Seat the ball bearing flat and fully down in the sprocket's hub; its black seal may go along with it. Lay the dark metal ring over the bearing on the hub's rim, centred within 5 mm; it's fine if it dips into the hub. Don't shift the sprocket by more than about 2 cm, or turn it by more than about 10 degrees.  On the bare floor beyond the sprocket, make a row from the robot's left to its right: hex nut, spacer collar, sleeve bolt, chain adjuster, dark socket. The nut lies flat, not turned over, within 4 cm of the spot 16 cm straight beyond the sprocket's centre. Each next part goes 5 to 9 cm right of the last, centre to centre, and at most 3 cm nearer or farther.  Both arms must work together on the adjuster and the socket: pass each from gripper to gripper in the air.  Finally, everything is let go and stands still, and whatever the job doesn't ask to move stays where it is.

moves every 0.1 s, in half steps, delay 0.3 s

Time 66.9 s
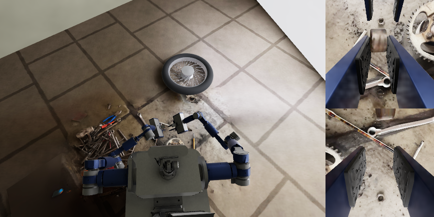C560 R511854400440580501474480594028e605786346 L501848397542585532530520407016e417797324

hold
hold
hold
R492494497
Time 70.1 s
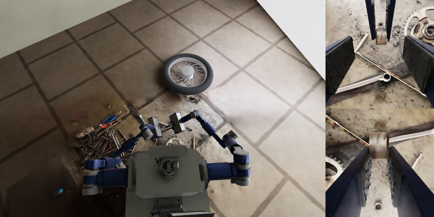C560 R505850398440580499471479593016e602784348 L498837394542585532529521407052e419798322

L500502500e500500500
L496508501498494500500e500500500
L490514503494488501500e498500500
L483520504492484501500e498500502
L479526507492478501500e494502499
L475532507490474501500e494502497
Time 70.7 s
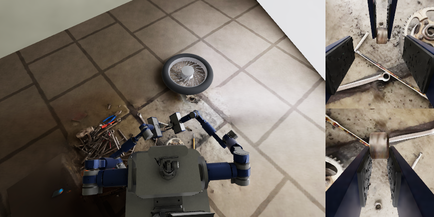C560 R505850398440580499471479593015e602784348 L498838394542585532533519407052e419798321

L469536508488470500500e494502497
L464540509488466500500e492502497
L461544507488462500500e490502497
L457546506488460500500e490502497
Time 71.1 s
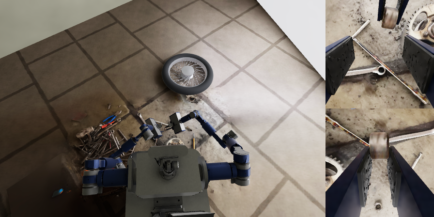C560 R505850398440580499471479593015e602784348 L493844395535588532549512414052e418799321

L453548508490456503500e492502497
L449548507490454503500e492502497
L445550505490454501500e490502497
L443550503492452501500e488502496
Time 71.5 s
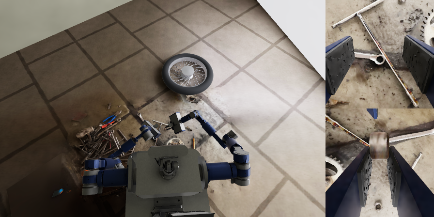C560 R505850398440580499471479593015e602784348 L484854397525591533573505432052e416799321

L441548502494450501500e490502497
L439548504496450501500e490502497
L437546502498450502500e490502497
L437544500498450502500e490502499
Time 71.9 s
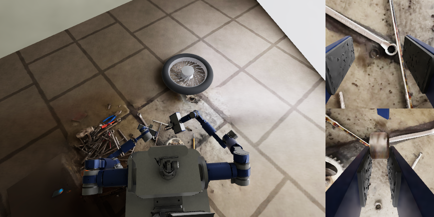C560 R505850398440580499471479593015e602784348 L472865398512594533593501464052e414799320

L438542498500452502500e492500499
L438538498502454502500e490502497
L440536498504456503500e492502497
L442532498504458503500e492500497
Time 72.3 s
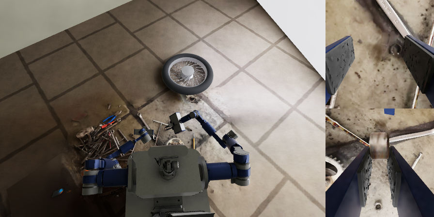C560 R505850398440580499471479593015e602784348 L458875398498594533600501503052e412800319

L444530495504462503500e492500499
L450526495506464501500e490502497
L452522496508466501500e492502497
L456520496506472503500e494500497
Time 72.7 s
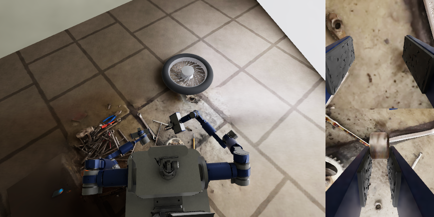C560 R505850398440580499471479593015e602784348 L445883398485594532593502536052e410800319

L462518497506476503500e496500499
L468514496506478501500e494500499
L474510497504484501500e496500497
L482508498502490500500e498500498
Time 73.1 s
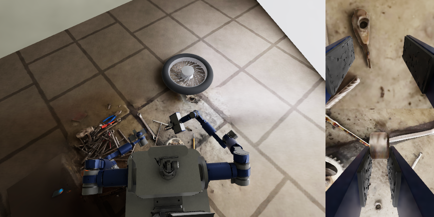C560 R505850398440580499471479593015e602784348 L435888397476592532581501558052e408800318

L492504499502494500500e500500500
Le500500500
hold
hold
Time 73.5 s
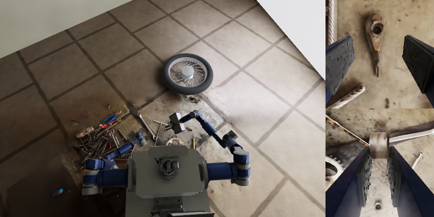C560 R505850398440580499471479593015e602784348 L430890396472591532574499567052e408800318

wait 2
R515520520496514499490e501506494
R564574563486548498490e509520477
R629636590476580495490e517534460
R682676574473594490490e521540448
R689670537475584489490e521536450
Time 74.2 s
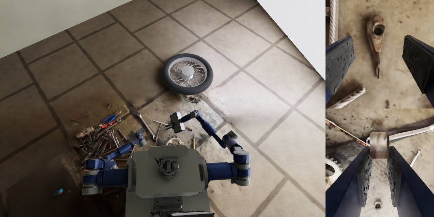C560 R508853402440580503480482596015e602786346 L430890396472591532574499567052e408800318

R634616506483554492490e512522467
R553546497495520495490e506508487
R506506499
hold
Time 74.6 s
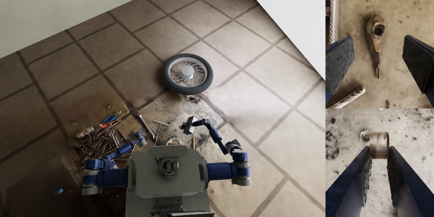C560 R544887415454586521540499592015e606792338 L430890396472591532574499567052e408800318

hold
hold
R500508500 L498508498500498500487
R498516502 L498516498500498500487
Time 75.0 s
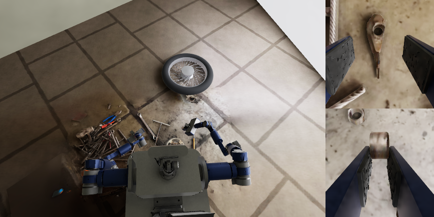C560 R548890415456587523545499589015e606793336 L430890396472591532574499567052e408800318

R498516502 L500518500500498500487
R498516502 L500518500500498500490
R500518500 L500518502500498500493e519502496
R500516500 L501518504500500500495e521502497
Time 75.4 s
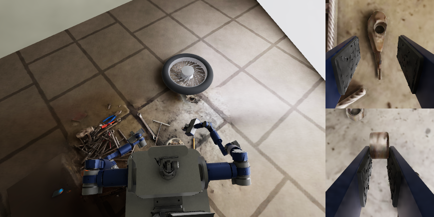C560 R548892415456587523544499590015e605793337 L429892396472591531573500568036e409800318

R498510500 L504514501
R498508500 L501512496
R500504502500500502514 L501506496500500500475
R500500500500500502514 L500502498500500500475
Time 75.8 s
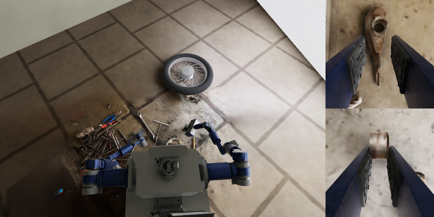C560 R548896415456587523544499590015e602793338 L429896397471590531573499569026e412801318

R500500500500500500509 L500500500500500500488
L500500500500500500488
L500500500500500500488
hold
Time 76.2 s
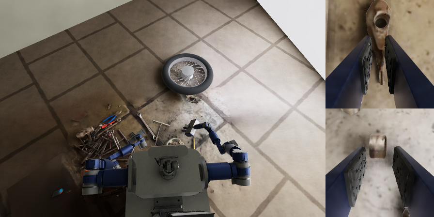C560 R547896415455586523545500589028e602793338 L429897396471591531573500568013e412801317

R502472498 L500472500
R504446497 L502446500
R495454491500498502500 L508452501498514500490
R485466490499496504500 L514464502496526497490
R475476489497496504500 L516470500496530497490
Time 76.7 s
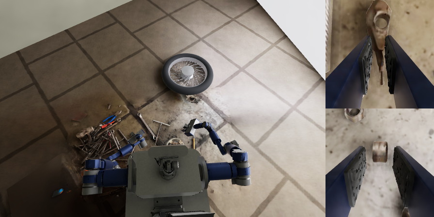C560 R547891416455586523545500589028e604793337 L430893396472591531573499569013e410801316

R469478490497496504500 L520474501496534497490
R467480490499496506500 L520476501497534496490e475502489
R467480490499496506500 L520474503497534496490e479502489
R467478490497496506500 L522474501497534496490
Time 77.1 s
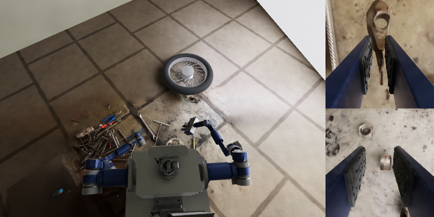C560 R543884414452585521543502590028e608794335 L433885397479592534585500553013e404801315

R467478490497494506500 L522474503496534497490
R467480490497494506500 L522474503496536497490
R467480490497496506500 L522472503497536496490
R467478490497496506500 L520472503497534496490e485494504
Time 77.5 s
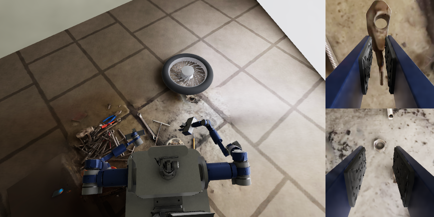C560 R536880411448584518540505592028e607794335 L438880396491593535596499528013e398801314

R467478490499496506500 L520472503496534497490e492496503
R467480490499496506505 L522474501496534497490
R467480490497496504505 L522476501495534495490
R481488493 L510484503498518498490
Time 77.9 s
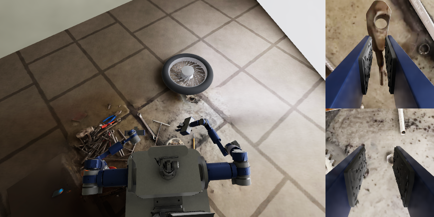C560 R529876409444581515536508593028e605794336 L443873397504594533600496500013e393798317

R496496499 L502494502e502502498
hold
hold
hold
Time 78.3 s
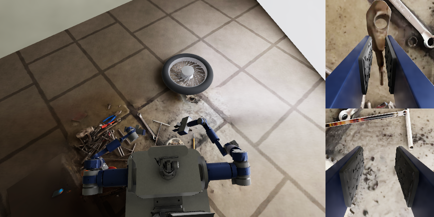C560 R523872407441580513534510593033e604794336 L446869397511595530598494482013e390796320

hold
R484492496499498504500 L510488501498516498490
R471482490497496506500 L520476501496532497490
R467478488497496506500 L520472503497534496490
R467478490499496506500 L520472505497534496490
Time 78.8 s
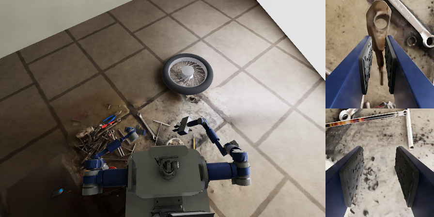C560 R523872407441580512534510594033e603794336 L447869397512595529598494479013e390796320

R467480490497496506500 L522472503496534497490e505486523
R467480490497496506500 L522472503497534496490e511488522
R465478491499496506500 L522474501495534495490
R467478490497496506500 L522472505496534497490
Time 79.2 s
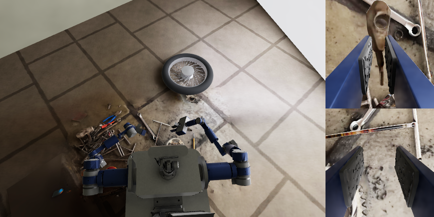C560 R517868404437577509530513594033e602793337 L451863397522595522588491454013e387791326

R467478490497496506500 L522470503496534497490
R467478490497496506500 L522470503497534496490
R467478488497496506500 L522470503497534496490
R467480490499496504500 L524472503497534496490e526478532
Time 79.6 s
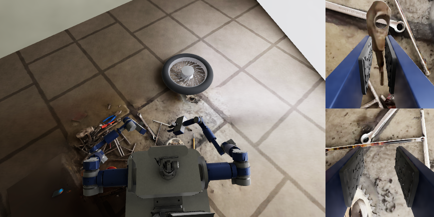C560 R509863402434575506527516595033e599793338 L456857397529595513573487433013e389787332

R467480490499494504505 L524470503497534496490e530478530
R465478489497494506505 L522470501494534497490
R467478490497496506500 L522470503496534497490
R467478490497496506500 L524470503497534496490
